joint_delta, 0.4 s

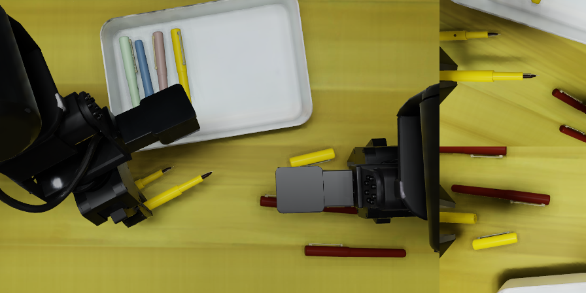R joints -96 -38 131 -126 -68 57 -2, 270 -172 53, -1 0 -100, 100 5 -1, 31. L joints -81 42 -107 -109 95 67 -5, 231 117 79, -42 -23 -88, -78 -41 48, 12. Camera 300 2 698, 2 2 -100, 0 -100 -2

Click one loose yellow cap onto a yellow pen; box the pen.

R491551478512541510558501 L494497493500504495501488
